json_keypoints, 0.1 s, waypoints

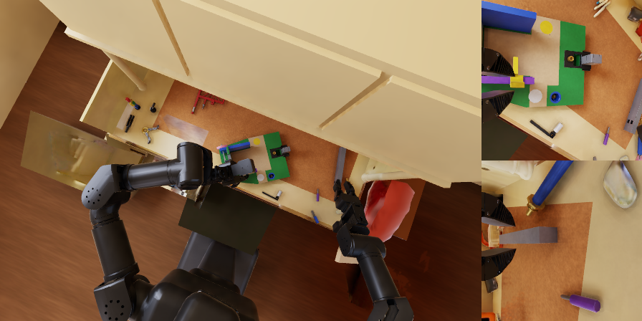R 605 -367 67, 69 12 -71, -16 99 2, 29. L 480 53 160, 28 -40 -87, -81 -58 1, 18. Camera 413 46 1126, 11 4 -99, 38 -93 0
{"right": {"points": [522.2, -381.9, 153.1, 608.8, -391.4, 67.0, 601.0, -343.0, 67.8]}, "left": {"points": [446.4, 101.6, 264.6, 464.4, 42.1, 160.2, 495.3, 64.2, 159.9]}}

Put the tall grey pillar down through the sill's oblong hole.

{"right": {"points": [522.2, -382.8, 151.5, 609.1, -391.9, 65.8, 600.9, -344.0, 66.2]}, "left": {"points": [446.2, 101.7, 264.0, 464.1, 41.9, 159.8, 495.3, 64.1, 159.4]}}
